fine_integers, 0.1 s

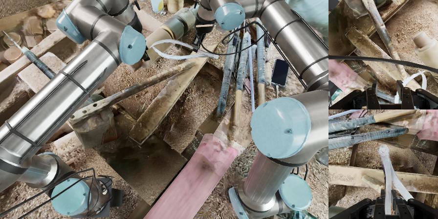R 596 -96 280, -3 11 -99, -87 48 7, 16. L 483 118 386, 4 -27 -96, 99 16 0, 44. Camera -17 48 968, 42 1 -91, -2 -100 -2
59562,-9628,27987,-15753,26763,1628,1646,48268,11826,38632,18917,22245,-2676,4399

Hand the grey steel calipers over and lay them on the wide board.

53276,-3033,30096,-21222,22977,508,0,48257,11830,38635,18922,22246,-2672,4420
